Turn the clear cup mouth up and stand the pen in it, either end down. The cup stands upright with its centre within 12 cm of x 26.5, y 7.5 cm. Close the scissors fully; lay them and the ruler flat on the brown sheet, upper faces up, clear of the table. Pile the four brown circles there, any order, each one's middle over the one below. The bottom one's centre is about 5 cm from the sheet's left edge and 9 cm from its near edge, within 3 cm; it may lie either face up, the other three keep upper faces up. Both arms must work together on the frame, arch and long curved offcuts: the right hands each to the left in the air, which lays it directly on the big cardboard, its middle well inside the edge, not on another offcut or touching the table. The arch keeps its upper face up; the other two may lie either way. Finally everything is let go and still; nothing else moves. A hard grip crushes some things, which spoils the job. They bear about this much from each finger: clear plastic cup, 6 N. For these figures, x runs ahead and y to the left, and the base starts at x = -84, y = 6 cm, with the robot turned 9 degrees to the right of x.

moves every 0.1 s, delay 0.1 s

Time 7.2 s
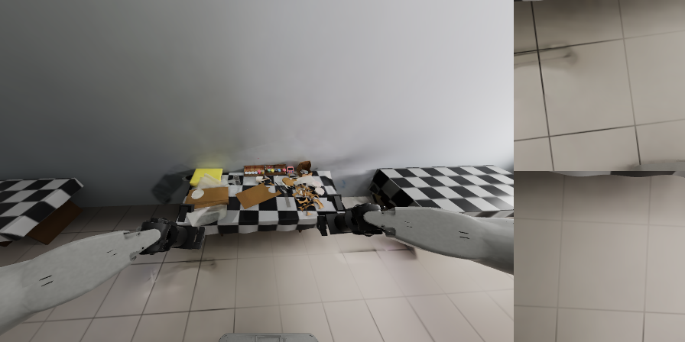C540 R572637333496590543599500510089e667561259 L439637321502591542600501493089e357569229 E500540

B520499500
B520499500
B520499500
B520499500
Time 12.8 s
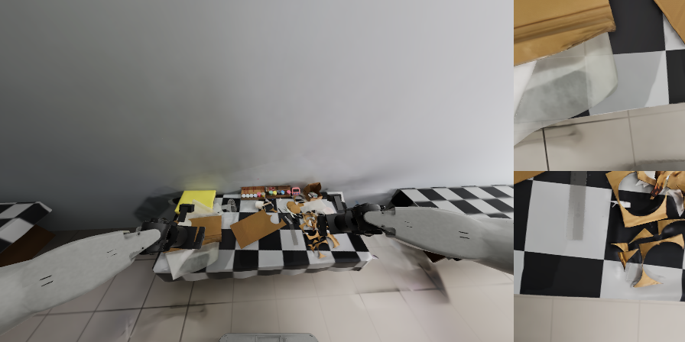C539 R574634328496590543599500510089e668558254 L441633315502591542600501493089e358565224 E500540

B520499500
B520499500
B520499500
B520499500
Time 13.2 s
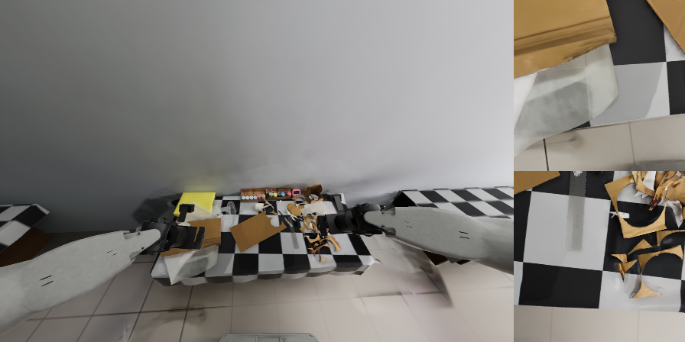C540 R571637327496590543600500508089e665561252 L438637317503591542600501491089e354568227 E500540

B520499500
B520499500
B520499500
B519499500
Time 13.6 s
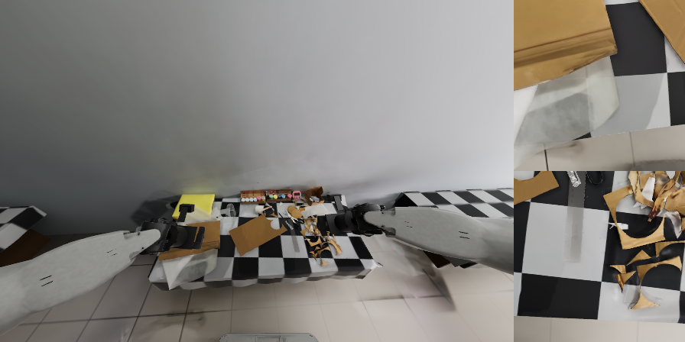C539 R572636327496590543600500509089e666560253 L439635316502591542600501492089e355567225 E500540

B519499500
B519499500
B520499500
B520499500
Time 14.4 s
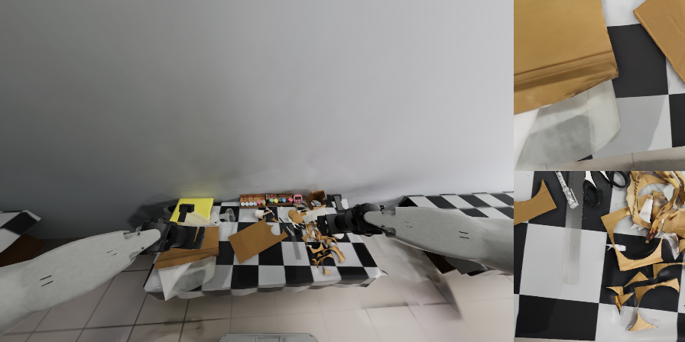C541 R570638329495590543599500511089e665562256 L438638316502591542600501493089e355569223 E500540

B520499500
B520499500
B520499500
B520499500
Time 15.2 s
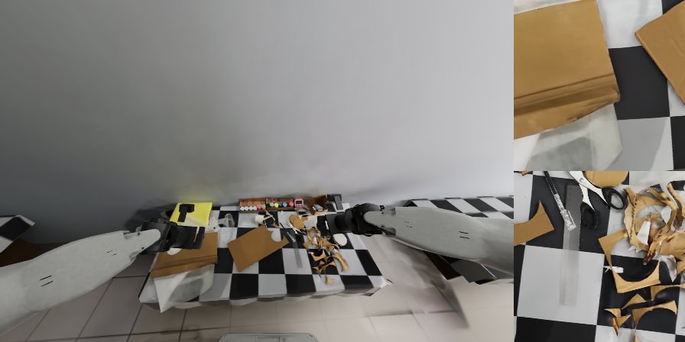C540 R571635327495590543599500511089e666560254 L438635314502591542600501493089e356567221 E500540

B520499500
B520499500
B520499500
B519499500
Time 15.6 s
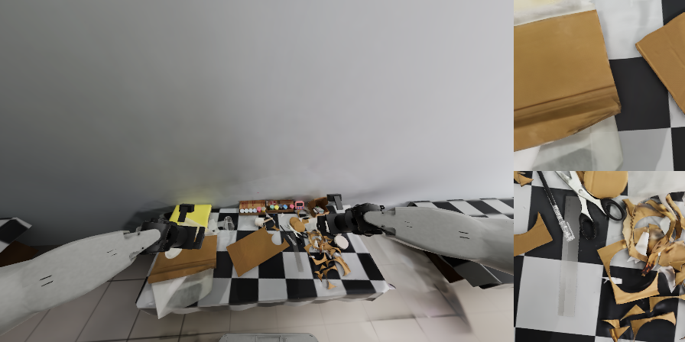C540 R569637326495590543599500511089e664561253 L437637313502591542600501493089e354569221 E500540

B519499500
B519499500
B520499500
B520499500
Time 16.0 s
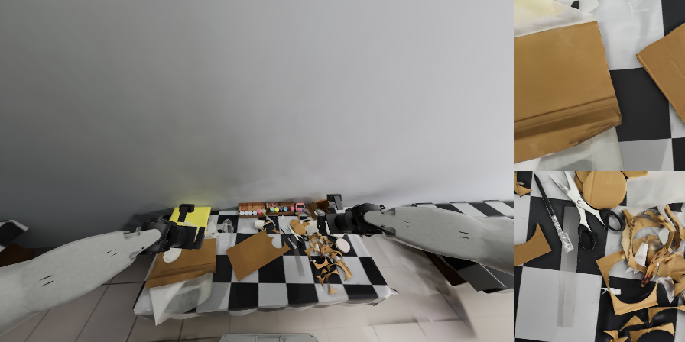C540 R570633330496590543599500510089e665557256 L437632318502591542600501493089e355564226 E500540

B520499500
B520499500
B515499500
B510499500
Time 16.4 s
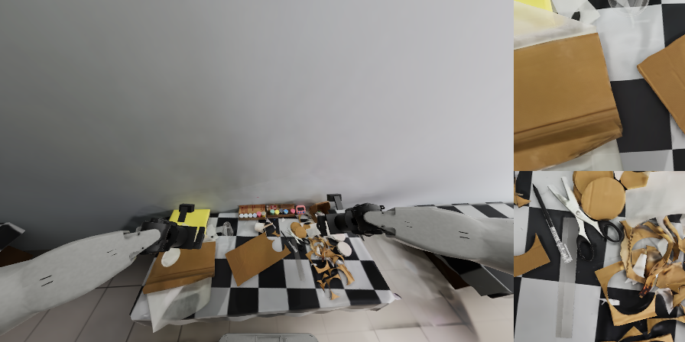C540 R572638326496590543600500509089e667562252 L440637315502591542600501492089e356569223 E500540

B505499500
hold
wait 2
R500498500495499500500
R500498501491499499500
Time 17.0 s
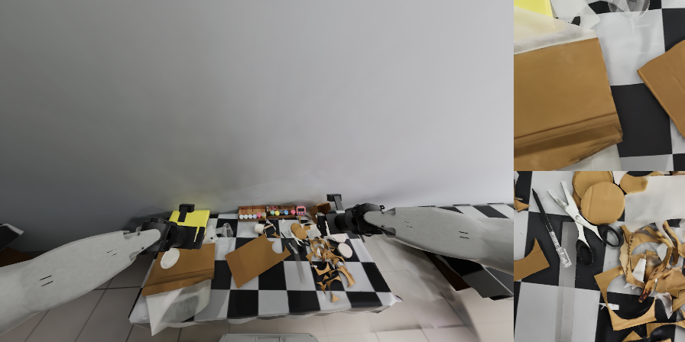C540 R573637326495592540599500510089e667560255 L440636315502591542600501492089e358567224 E500540

R500496504486500498500
R500493508485499499500e488472524 Le503484500
R498491505490500497500e489470521 L500497500e504480500
R498491504493499497500e489472518 L501493502
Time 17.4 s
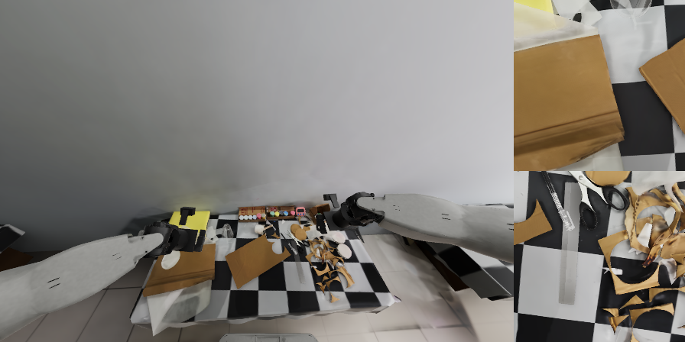C540 R574635332495597525599502512089e665555262 L441638314502592540600501493089e359564225 E500540

R499496497492500498500e490474515 L500488507
R499496497492502498500e490474514 L501495500
R501496498492500498500e491479510 L502498497
R499495499492500499500e490481510 L502497498
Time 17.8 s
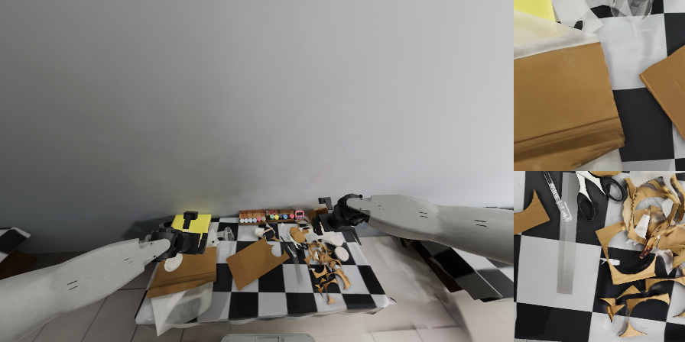C540 R573648329497598517599501513089e661563263 L439649315501590543600502493089e359572224 E500540

R497494499492502498500e490479511 L501495500
R499502498491499498500e487484512 L500497500e507486495
R498499499490500497500e487483512 L500502498e508488494
R499501502490498499500e485489511 L502506496
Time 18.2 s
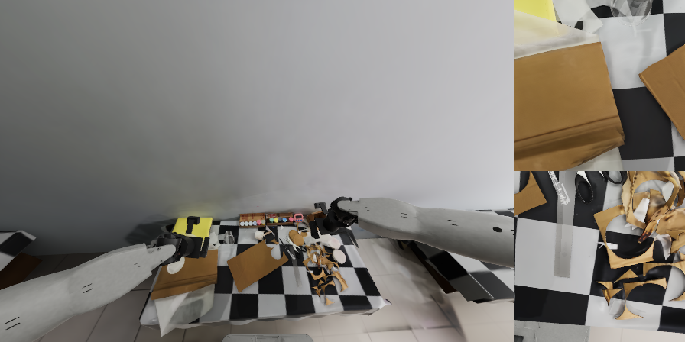C539 R576658325498600510599501513089e661569261 L443655313502590543600502492089e362576222 E500540

R499500498489500498500e486486510 L502506496
R499515501492497498500e483497511 L501502498
R499529502495494498500e483506511
R496534505498491499500 L500504499
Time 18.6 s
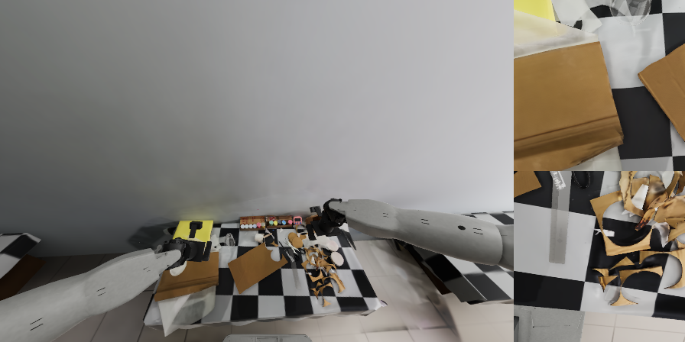C540 R572672330500600501598499518089e652578269 L438664316502590543600501492089e360583224 E500540

R497535505499490500500 L500506499
R498536506499490500500 L501506498
R499536506499491500500e485522499 L501504498
R498536505499491500500e484524498
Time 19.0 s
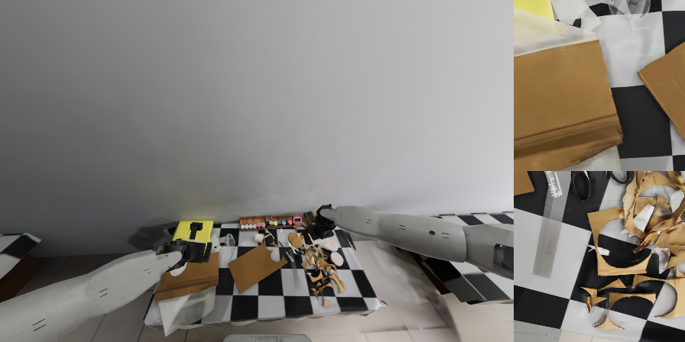C540 R572687334501600501595499532089e647585272 L439666315502591542600501492089e360583224 E500540

R498540503499491500500
R499540502499491500500
R498537503499491500500
R498535506499491500500e479517503
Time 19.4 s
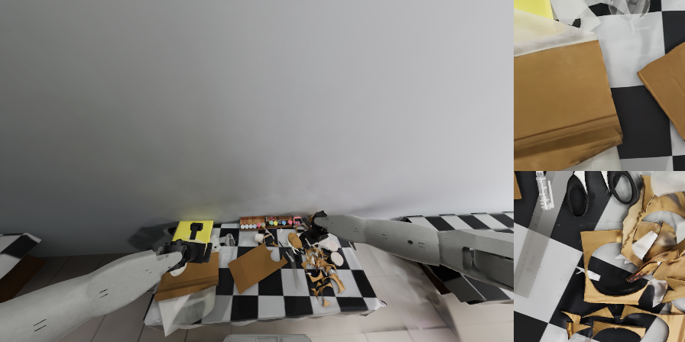C540 R572702336500600501590500544089e642594273 L439666315502590543600501492089e360584224 E500540

R498534508499491500500e478517503
R498536505499491500500
R498537504499490499500
R498535507500490499500e474515504
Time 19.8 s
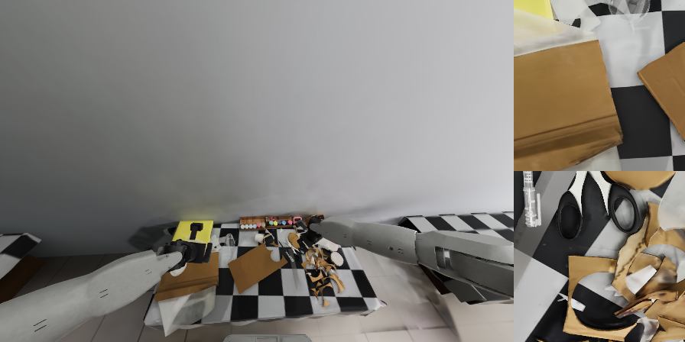C540 R572716339500600500583500556089e635600276 L439666315502590543600501492089e360584224 E500540

R496533510500491500500e473518502
R496533506500493501500e473517500
R498531502499493500500e475514500
R498523500499495500500e480511497
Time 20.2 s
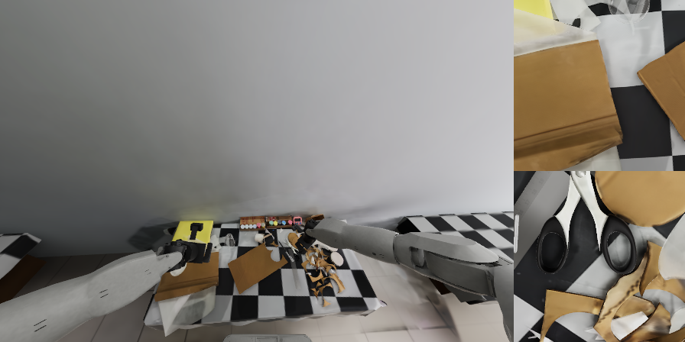C540 R571729343500600500575500566089e627607278 L439666315502590543600501492089e360584224 E500540

R498517500e482510495
R498514499e485510493
R500513499e485508493
R500512497e486507493
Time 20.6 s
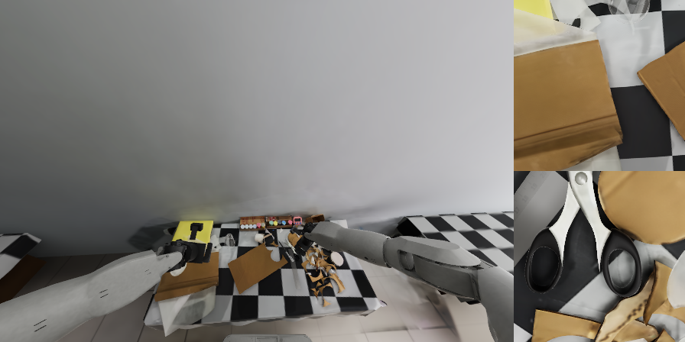C540 R571735344500600501574499567089e623612277 L439666315502590543600501492089e360584224 E500540

R499509498e487505494
R498508498e487504495
R499507499e487503495
R499507499e487503495
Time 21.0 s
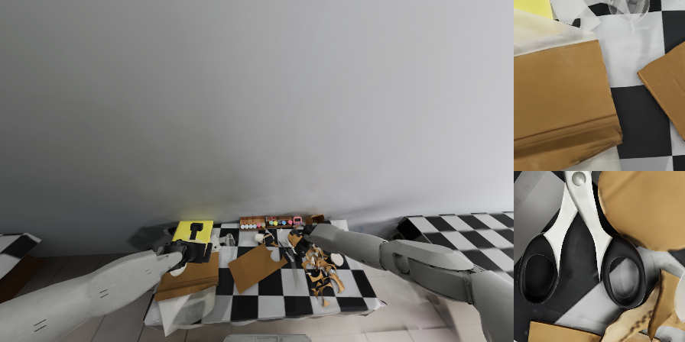C540 R571739343500600500574499567089e621615276 L439666315502590543600501492089e360584224 E500540

R499507498e488502495
R499504498e490499496
R498501498e491497497
R498499500e492496498
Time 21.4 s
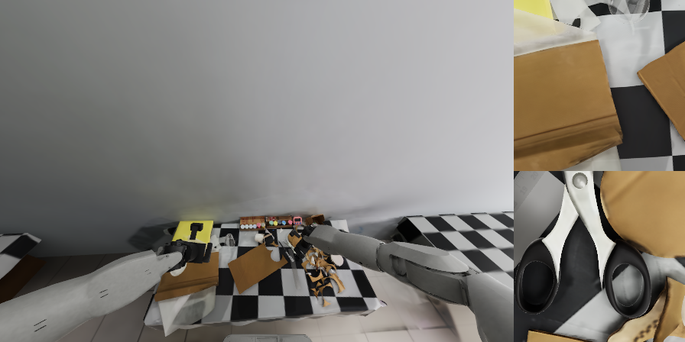C540 R571741343500600500574500567089e619617275 L439666315502590543600501492089e360584224 E500540

Re493496498
R500498501e493496498
R500498500e493496498
Re493496498
Re493496498
Re493496498
Re493496498
Re493496498
Re493496498
Re493496498
R496506498
R493514496501502500500
R492521496
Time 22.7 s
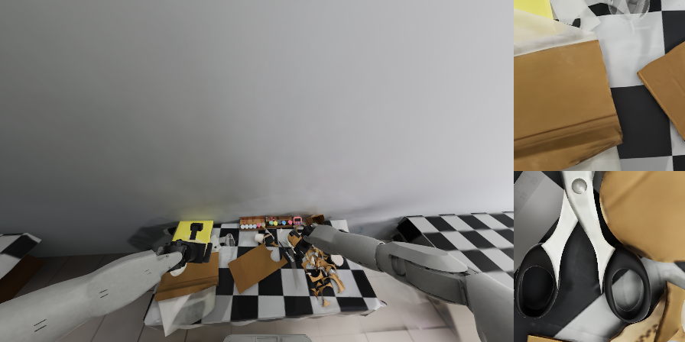C540 R571742344500600501575499566089e618618275 L439666315502590543600501492089e360584224 E500540

R492523492
R494519494
R497510498e489510495
R500508500e491509494
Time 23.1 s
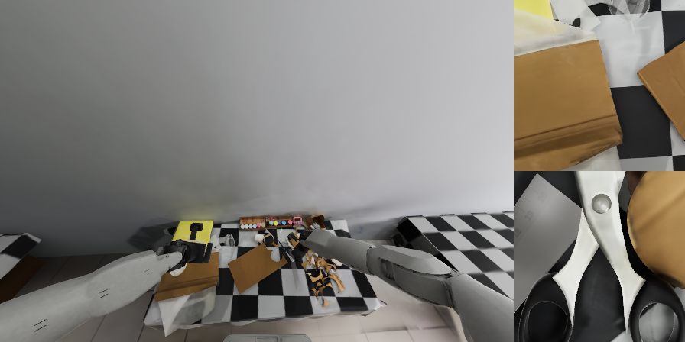C540 R568750342500600501575499566089e613622274 L439666315502590543600501492089e360584224 E500540

R500510497
R501511495
R498509495
R497507498
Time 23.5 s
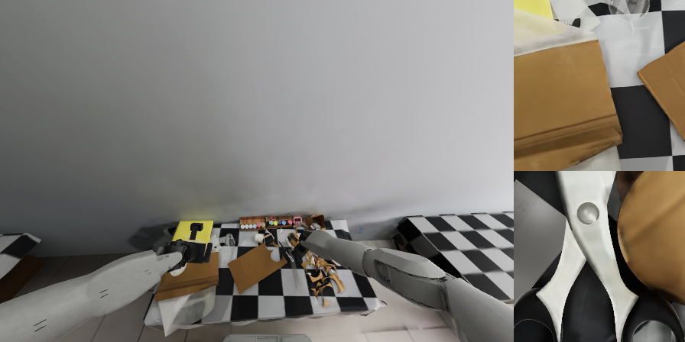C540 R569753342500600501576499566089e610624273 L439666315502590543600501492089e360584224 E500540

R498507500
R499507499
R499504499
R498503498
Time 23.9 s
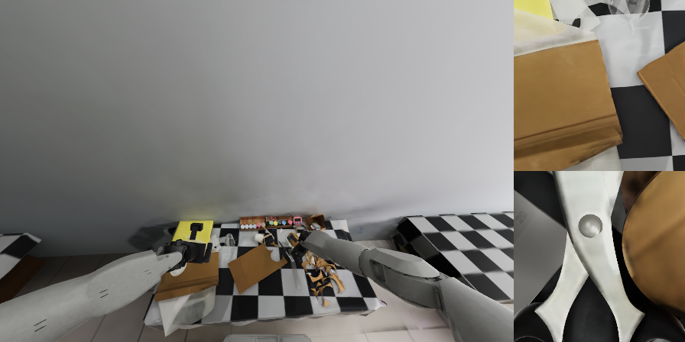C540 R569754342499600500576501565089e608625274 L439666315502590543600501492089e360584224 E500540

R498503498
R498503498
R498503498
R499503498
R499503498
R499503498
R498503498
R498503498
R499503498
R499503498
R498503498
R499501498501499499460
R499499498501499499460
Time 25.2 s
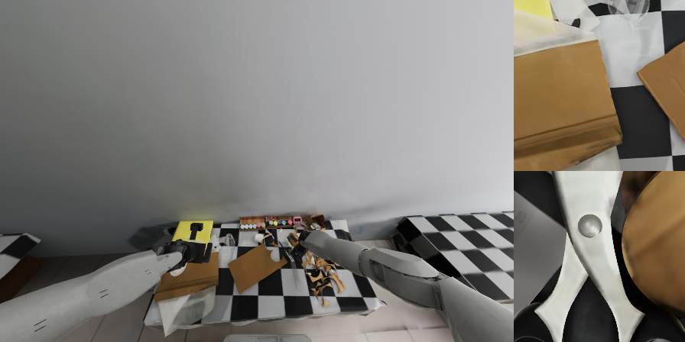C540 R567755343499600500576501565082e607626274 L438667316502590543600501492089e359584225 E500540

R501500499501499498460
R504501499500500498460
R503501499500500499460
R504500499500500499460
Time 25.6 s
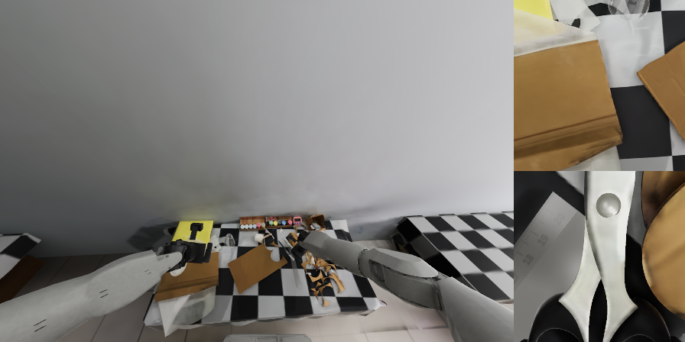C540 R566755342499600500576501565058e607626274 L438667316502590543600501492089e359584225 E500540

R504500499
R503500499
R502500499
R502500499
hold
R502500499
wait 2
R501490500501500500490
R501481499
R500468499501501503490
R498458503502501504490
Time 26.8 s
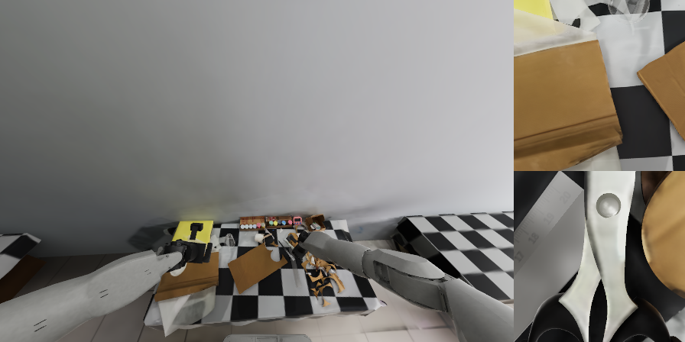C540 R568750340501600502575498566058e613623272 L439666315502590543600501492089e360584224 E500540

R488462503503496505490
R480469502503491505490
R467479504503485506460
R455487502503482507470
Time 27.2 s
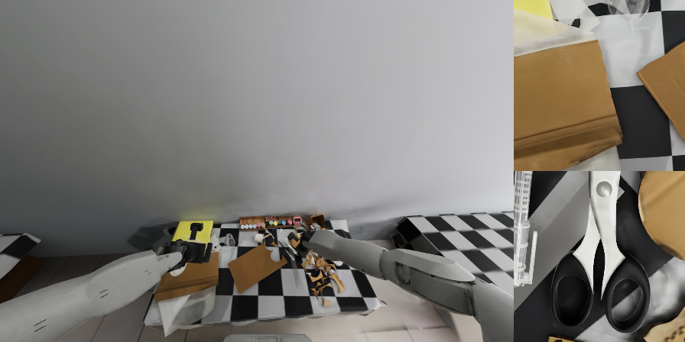C540 R566742340499600505570498572021e619620272 L438667316502590543600501492089e359584225 E500540

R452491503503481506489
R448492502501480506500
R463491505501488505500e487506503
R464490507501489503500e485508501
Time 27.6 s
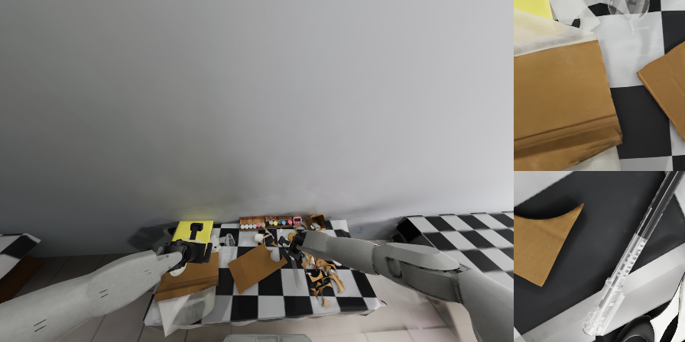C540 R548740339491599506546499589000e615618277 L438667316502590543600501492089e359584225 E500540

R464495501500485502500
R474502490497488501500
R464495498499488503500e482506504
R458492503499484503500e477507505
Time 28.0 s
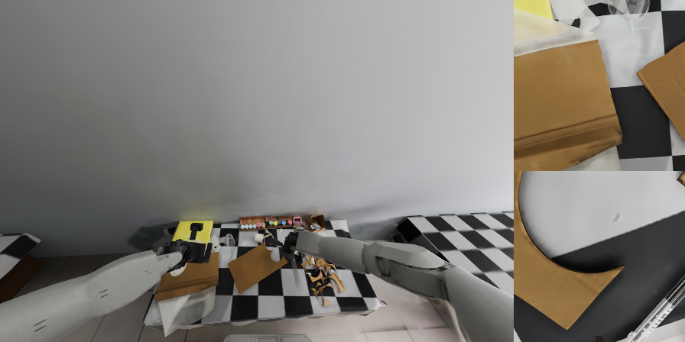C540 R541742338491600504531499595000e609621279 L438667316502590543600501492089e359584225 E500540

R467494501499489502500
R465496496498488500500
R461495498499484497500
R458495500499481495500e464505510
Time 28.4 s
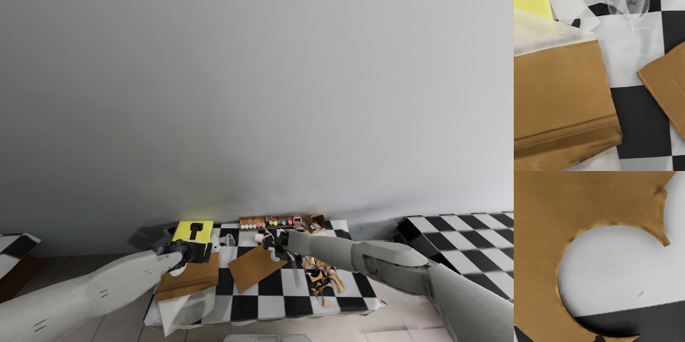C540 R532744336495600501511499599000e600623281 L438667316502590543600501492089e359584225 E500540

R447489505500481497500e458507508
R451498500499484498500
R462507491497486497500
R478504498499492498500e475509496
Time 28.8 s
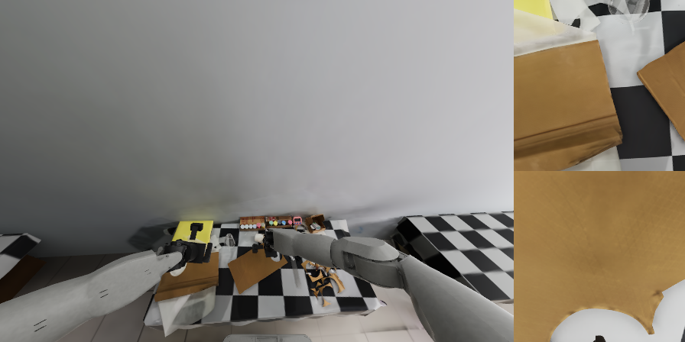C540 R517743339500600502489498599000e588624284 L438667316502590543600501492089e359584225 E500540

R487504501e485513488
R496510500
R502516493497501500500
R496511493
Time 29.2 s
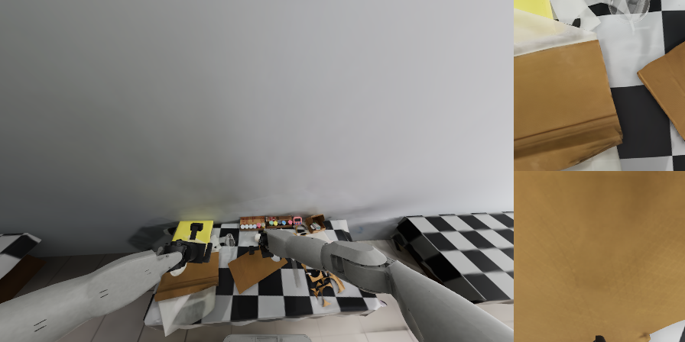C540 R516748339502600502485498599000e581628281 L439666315502590543600501492089e360584224 E500540

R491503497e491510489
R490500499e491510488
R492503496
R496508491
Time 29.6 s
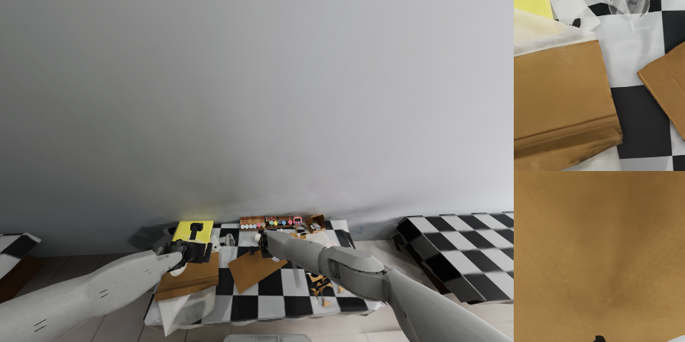C540 R515749340501600503485497599000e578631278 L439666315502590543600501492089e360584224 E500540

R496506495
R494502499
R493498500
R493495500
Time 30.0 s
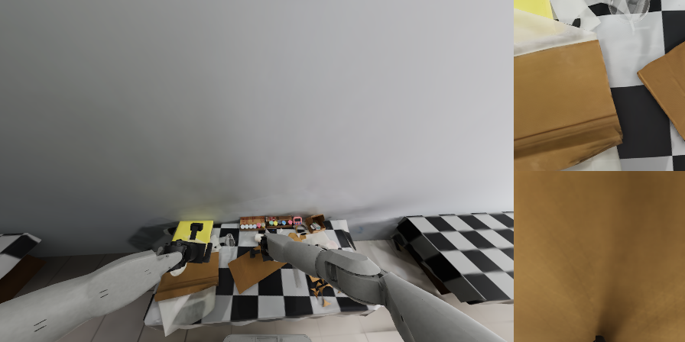C540 R515753338502600501484499599000e576632277 L439666315502590543600501492089e360584224 E500540

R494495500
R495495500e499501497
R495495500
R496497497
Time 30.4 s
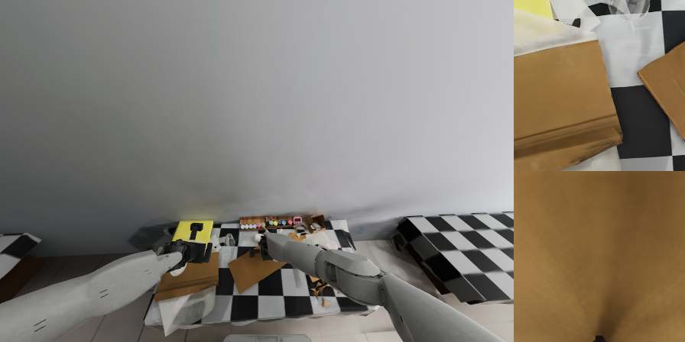C540 R515752339501600502485498599000e575633276 L439666315502590543600501492089e360584224 E500540

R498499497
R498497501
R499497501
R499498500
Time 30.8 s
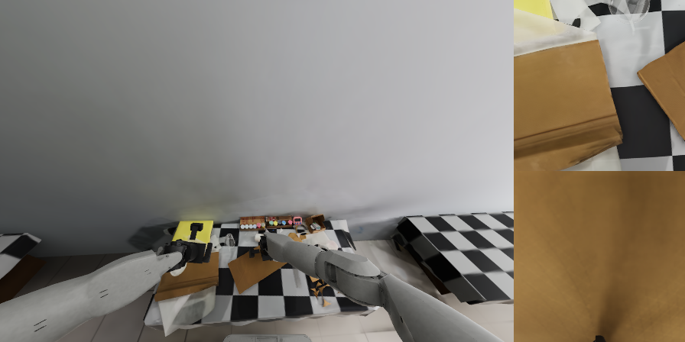C540 R514752338501600501485499599000e575633276 L439666315502590543600501492089e360584224 E500540

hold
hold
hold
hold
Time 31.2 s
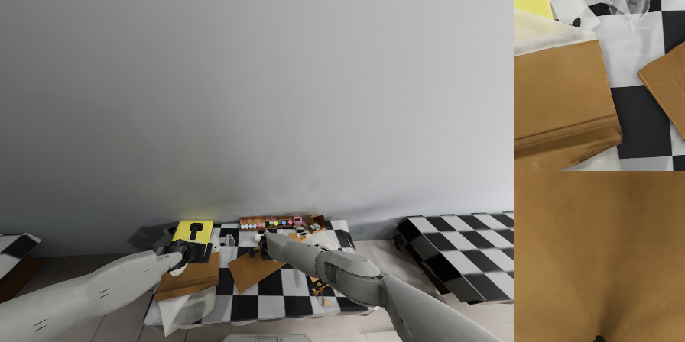C540 R514752338501600501485499599000e577633276 L439666315502590543600501492089e360584224 E500540

hold
R500488501500500502540
R500477501499500504540
R507466502499501507540
R518463503499503508540
R531470508501510507540
